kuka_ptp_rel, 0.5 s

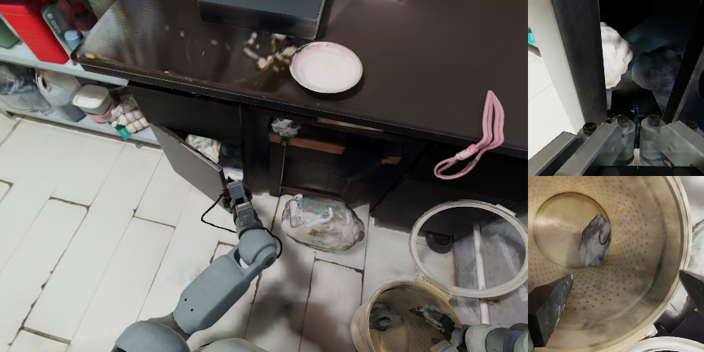R joints -48 -8 -9 126 -19 26 -46, 287 -289 348, 11 29 -95, 47 83 31, 87. L joints 70 -73 -12 -112 -33 15 -72, 480 358 352, 67 65 -35, 70 -72 1, 0. Camera 111 81 1195, 44 18 -88, 39 -92 0

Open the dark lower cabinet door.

R: PTP_REL {A1 -0.39, A2 11.86, A3 11.76, A4 -4.74, A5 18.39, A6 -4.63, A7 -7.82}
R: GRIP(93.8)
L: PTP_REL {A1 19.04, A2 3.05, A3 -7.00, A4 -11.89, A5 1.20, A6 -4.16, A7 3.32}
